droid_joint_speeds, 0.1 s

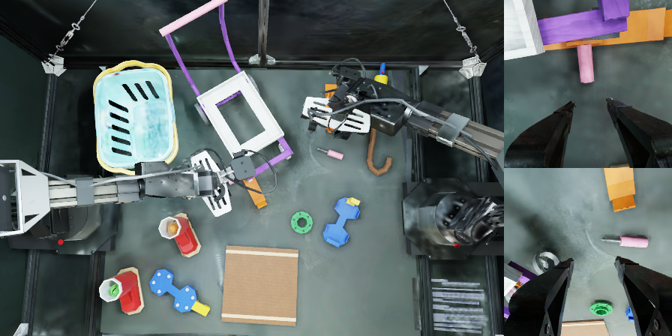R joints -39 9 20 8 59 64, 209 -157 90, -6 10 -99, -27 -96 -8, 41. L joints 11 10 31 6 36 -20, 80 98 48, 10 -21 -97, -91 -42 0, 30. Camera 3 7 866, 15 2 -99, 1 -100 -1

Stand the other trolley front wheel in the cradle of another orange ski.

[-0.09, -0.01, 0.13, -0.14, -0.07, -0.50, 0.20, 0.00, 0.00, 0.00, 0.00, 0.00, 0.00, 0.48]
